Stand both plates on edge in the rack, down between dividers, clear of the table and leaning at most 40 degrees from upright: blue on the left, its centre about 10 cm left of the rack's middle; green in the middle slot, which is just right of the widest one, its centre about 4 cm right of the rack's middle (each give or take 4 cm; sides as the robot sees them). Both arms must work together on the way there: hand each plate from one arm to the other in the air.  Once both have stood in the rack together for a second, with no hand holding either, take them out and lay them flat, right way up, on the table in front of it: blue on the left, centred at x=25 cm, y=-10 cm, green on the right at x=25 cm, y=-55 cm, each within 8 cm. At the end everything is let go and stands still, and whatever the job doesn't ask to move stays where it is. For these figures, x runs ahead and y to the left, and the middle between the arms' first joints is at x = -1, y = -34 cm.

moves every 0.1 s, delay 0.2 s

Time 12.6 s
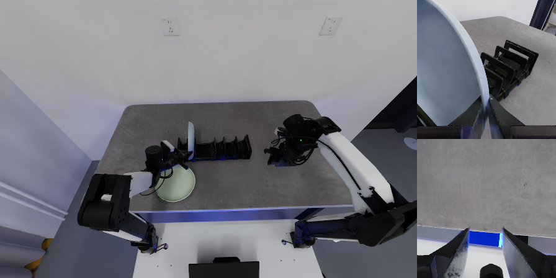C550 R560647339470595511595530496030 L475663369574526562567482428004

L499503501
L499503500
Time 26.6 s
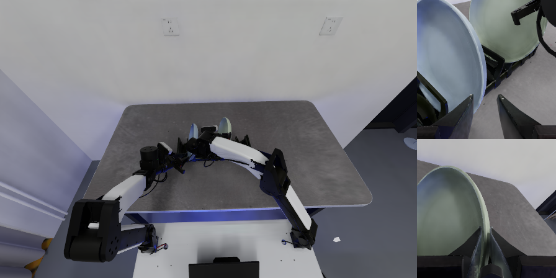C550 R523650382555526579579453460006 L469661363568539562571487431025

R497513500
R498510500
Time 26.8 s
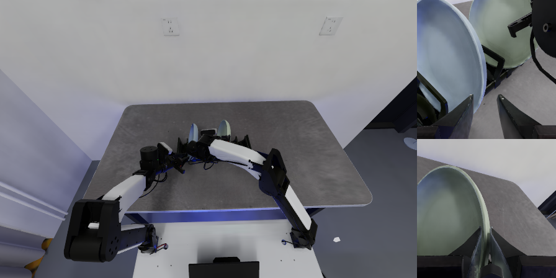C550 R522653382555526580579454460006 L469661363568539562571487431025

R498506499
R499503499
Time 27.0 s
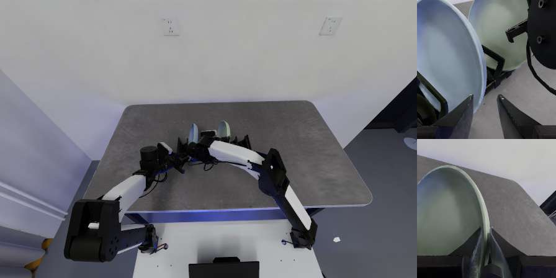C550 R522654382555526580579454460006 L469661363568539562571487431025

R499502499
R499502499
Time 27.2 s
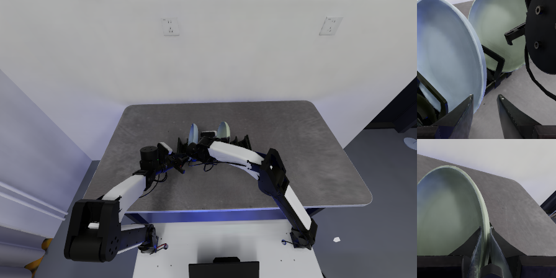C550 R522655382555526580579454460006 L469661363568539562571487431025

R499502499
R499502499
R499502499
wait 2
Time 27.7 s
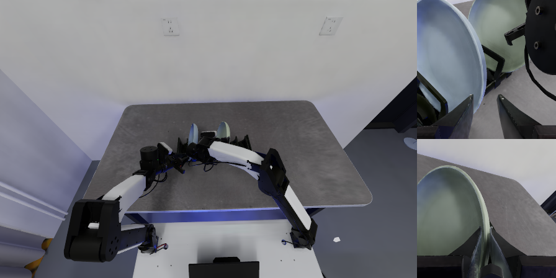C550 R522655382555526579580455460006 L469661363568539562571487431025

hold
R500500500500500500524
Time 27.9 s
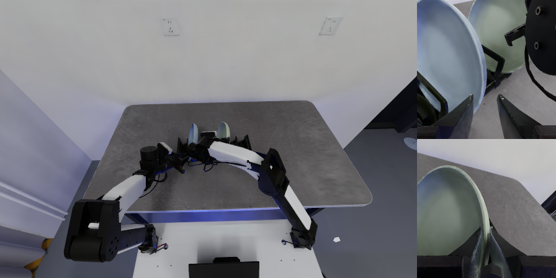C550 R522655382555527579580455460006 L469661363568539562571487431025

R500500500500500500524
R500500500500500500518
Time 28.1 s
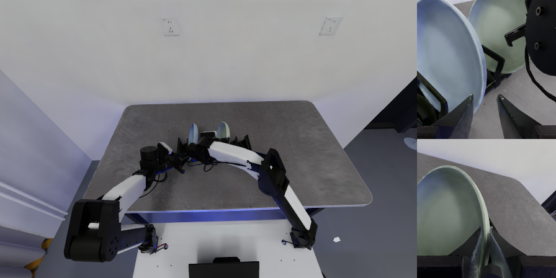C550 R522655382555527579580455460019 L469661363568539562571487431025

hold
hold
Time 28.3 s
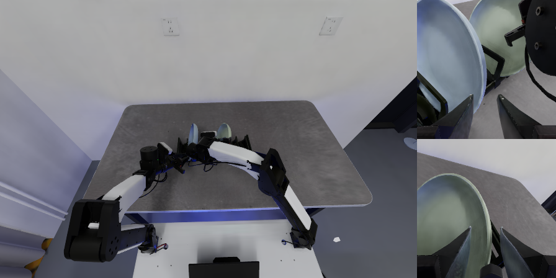C550 R522655382555527579580455460029 L469661363568539562571487431025

hold
hold
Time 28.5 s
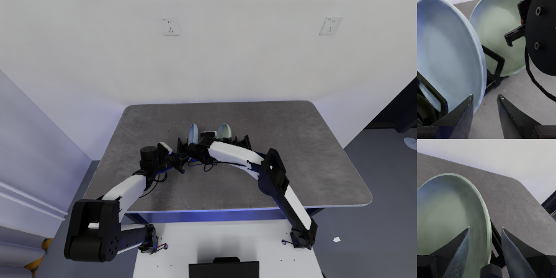C550 R522655382555527579580455460029 L469661363568539562571487431025

R497498495
R494497491499500501500
R493497485493499507500
R494499483487499513500
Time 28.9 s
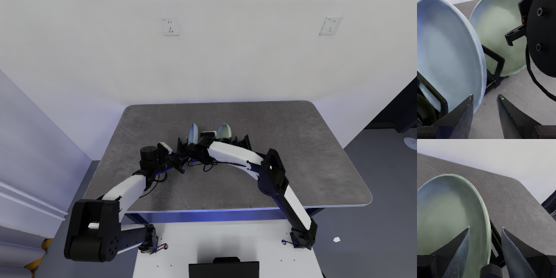C550 R520654380554528579581455461029 L469661363568539562571487431025

R497500487485500516500
R500500491486500514500
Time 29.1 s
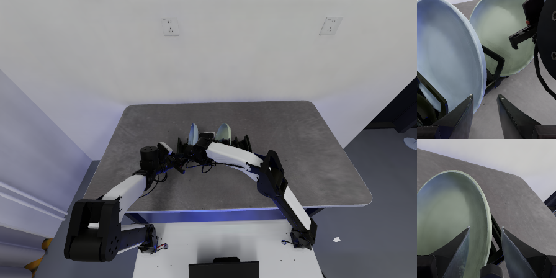C550 R519654377551539577584460465029 L469661363568539562571487431025

R502502495491500508500
R501501499496500503500
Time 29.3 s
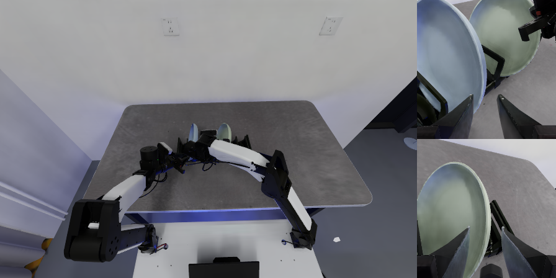C550 R519654375548547574587463467029 L469661363568539562571487431025

hold
hold
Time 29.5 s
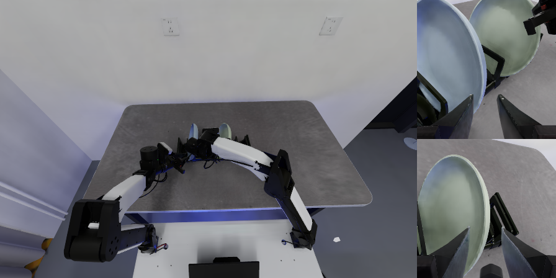C550 R519654375547550573588464468029 L469661363568539562571487431025

hold
hold
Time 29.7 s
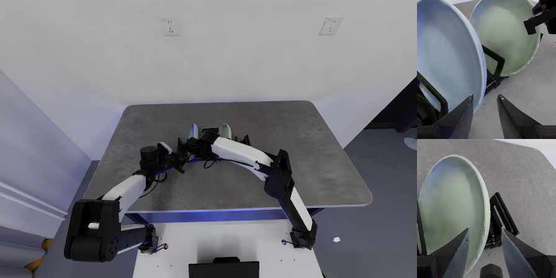C550 R519654375547550573588464468029 L469661363568539562571487431025

hold
hold
hold
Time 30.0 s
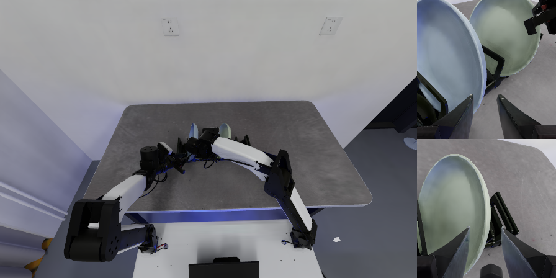C550 R519654375547551573588464468029 L469661363568539562571487431025

hold
R504503505500500500494 L503501504
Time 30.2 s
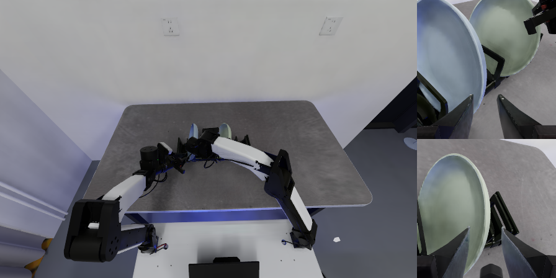C550 R519654375547551572588464469029 L469661363568539562571487431025

R508506511500501500494 L507502507
R511508516500501501489 L512504515500499501495
R514508520501501501492 L516504521501498501495
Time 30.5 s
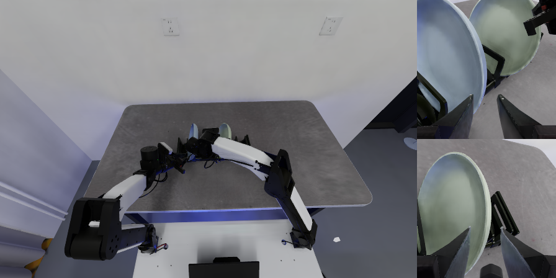C550 R520656376547551572588463469025 L470662363568540561570486431025

R510506515501500501494 L515505520501498501492
R504503510 L512504517501498500495
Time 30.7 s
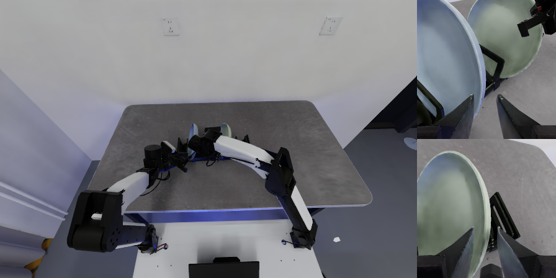C550 R524658381549551571587463467017 L474664367568540561570486430020

R499499504 L507502512
R499498501 L503501508
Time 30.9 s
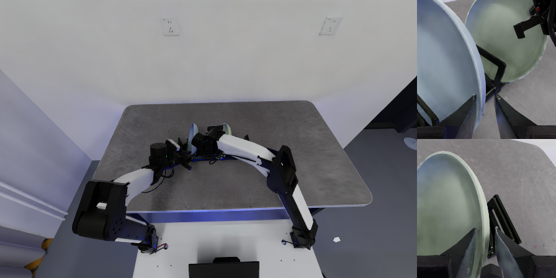C550 R525659382548551571587463468016 L476665369568540561570486430016

R499498500501500501484 L500499505501499500483
R499497500501500501484 L499499504501499501483
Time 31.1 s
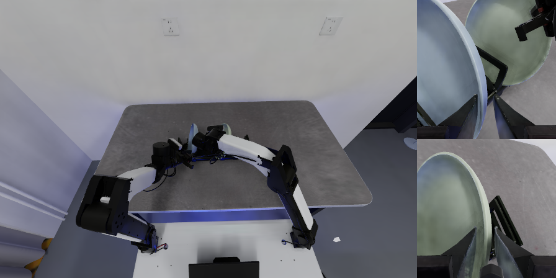C550 R525659383548551571587463468011 L477665371568540561571486431011

R499497500501500501494 L499498503501499501495
R499498500501500501494
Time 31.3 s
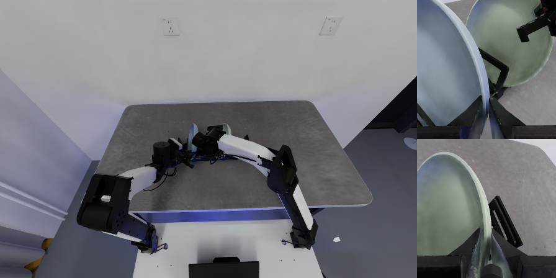C550 R525659383548551571587463468007 L477665371568540562571487431004

R499498500501500501494
R500498500
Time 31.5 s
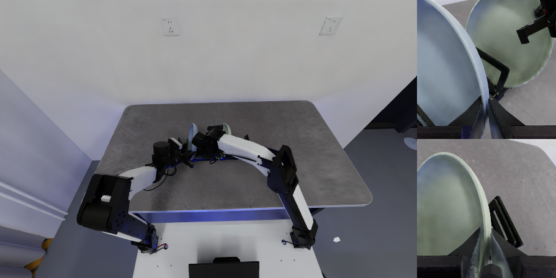C550 R525659383548551571587463468007 L477665371568540562571487431004

R501495500 L500497501
R501493500 L501494501
R503487500 L501487502
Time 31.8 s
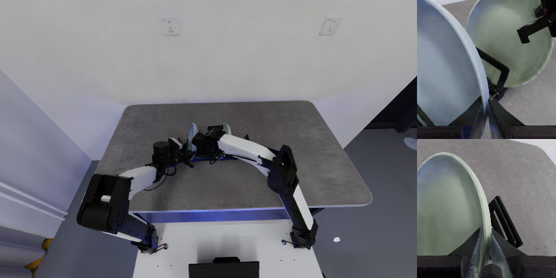C550 R525659383548551571587463468007 L477665371568540562571487431004

R504482501 L503481502
R506477501 L504475502
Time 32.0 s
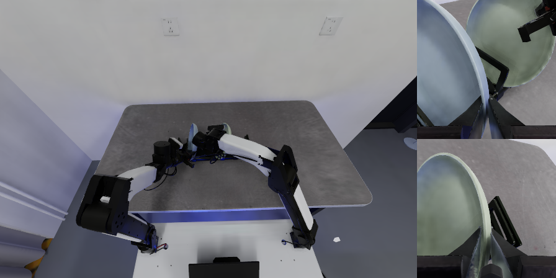C550 R525657383547551571587464468007 L478663371567541561571486431004

R508477501 L505472502
R510475501 L506472501
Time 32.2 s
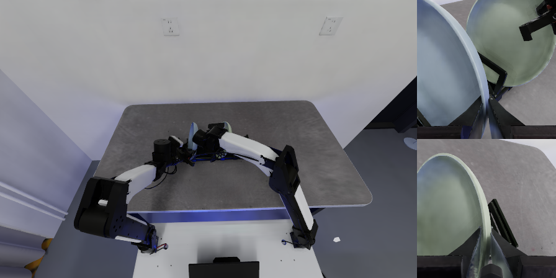C550 R526654383547551572588464468007 L479660371567541562571487431004

R511474501 L507473501
R511472501 L506468501
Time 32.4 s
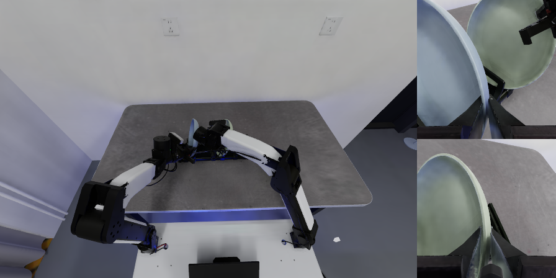C550 R527648383547551572588465468007 L480653372567541562572488432004

R511471500 L504463500
R509467499 L500465492499500504496
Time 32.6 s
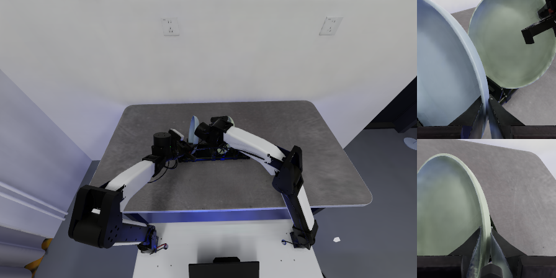C550 R528644383547551572588465468007 L481649372567541562572487432004

R507463499499500500494 L496471485498499509496
R518477489497497506494 L489492468496497522496
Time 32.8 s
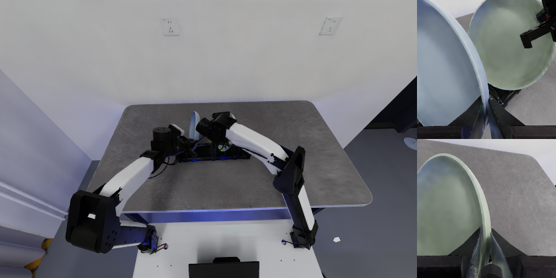C550 R530637383546551572588466468007 L481642372566542563572488432004

R530495479495495511494 L484509455495496532496
R540507470495492522494 L480521447494495538496
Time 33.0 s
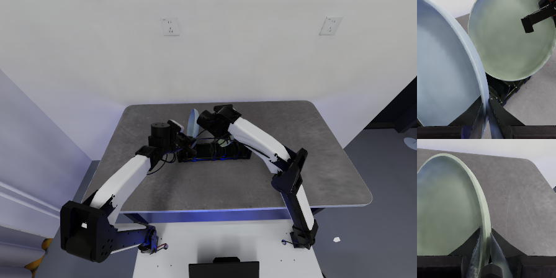C550 R534632380543556571590468471007 L480638364557554562575498433004

R546513466496491529494 L477524447494494540496
R546520464495489531494 L474535453495494539496
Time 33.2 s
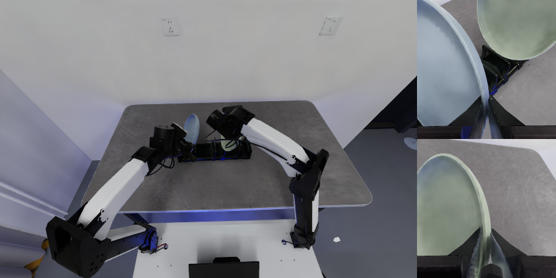C550 R541633375535562570594476474007 L479640356546565561575509434004

R544520465495489531494 L472545459496493538496
R538529470495489530494 L472556464496492536496
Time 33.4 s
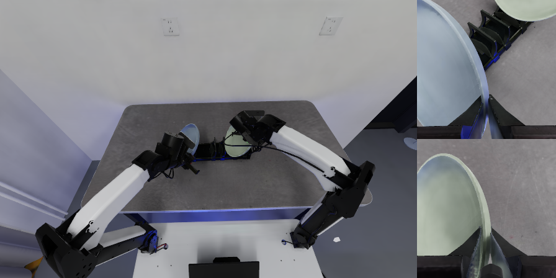C550 R555639365514573567598499481007 L476648344521579557570529434004

R533537474496488528494 L472560468497492534496
R527547479497488527494 L474560471498492532496
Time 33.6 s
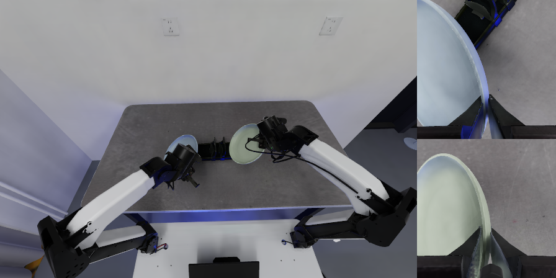C550 R562643360501576565598513483007 L473656338505583555565539434004

R524550483498487526494 L475559472499493531496
R523551486499487526494 L481551482500494521496
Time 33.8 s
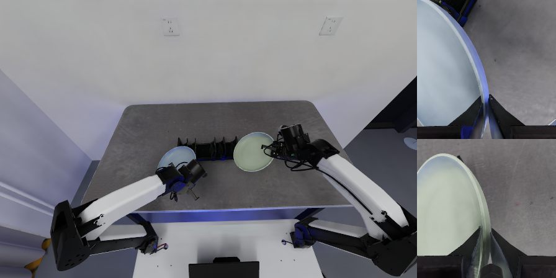C550 R572657354482579559594532486007 L469672330480584550554552434004

R523550485500487526494 L487545490502495513496
R522548486501487524494 L496532499504497504496
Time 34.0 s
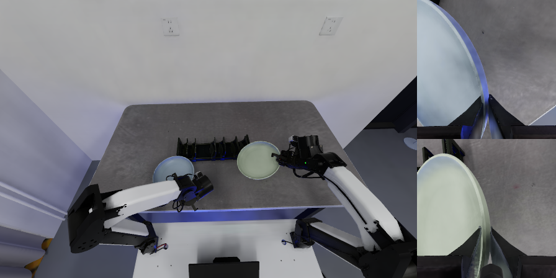C550 R578668350467577554588546488007 L466682326467582547548558434004

R521547487502487523494 L499525502503499501496
R512541492504490516494 L500514504503499500496
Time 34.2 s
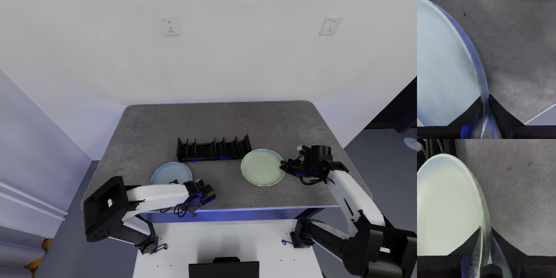C550 R583679347452573548580559489007 L465689325465581548548559435004

R505536496506492509494 L498508503
R500525502507495504494 L497502503
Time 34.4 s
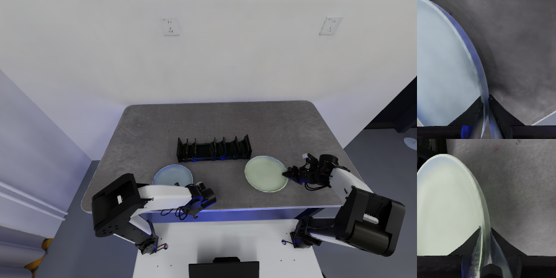C550 R586687345445570545575565491007 L466691325466581548548559435004

R499520504506497502494 L496500502
R497510505505498502494 L496499501
